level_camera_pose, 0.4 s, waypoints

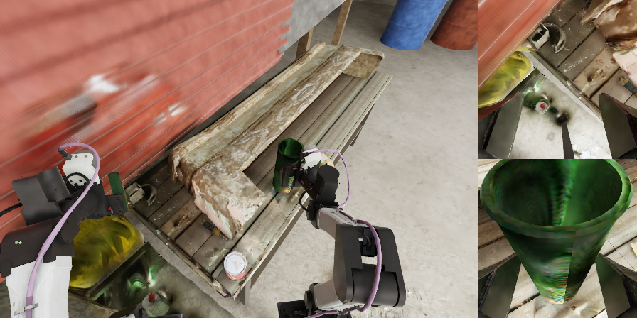R 177 651 522, -35 11 93, 94 1 35, 86. L -355 515 316, -8 55 83, 100 1 9, 87. Camera 823, -2 76 65, 100 2 0
R544663381465511593594501535086 L411629329492555583600501509087

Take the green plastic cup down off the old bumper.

R544666380465514593594503535076
